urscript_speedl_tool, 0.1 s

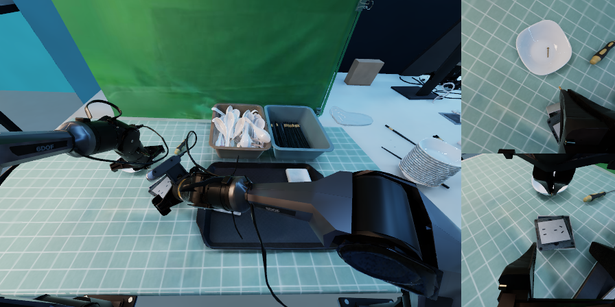R -157 450 273, -52 73 45, 65 -1 76, 99. L -268 436 353, -17 91 37, 86 -5 51, 5. Camera 521, 2 73 68, 100 -2 0

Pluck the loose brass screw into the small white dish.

speedl(in_tool([0.001, 0.042, -0.125, 0.01, -0.13, 0.32]), a=5) # right
rq_move(0) # right
speedl(in_tool([0.050, -0.046, 0.047, -0.19, 0.41, 0.42]), a=5) # left
rq_move(252) # left
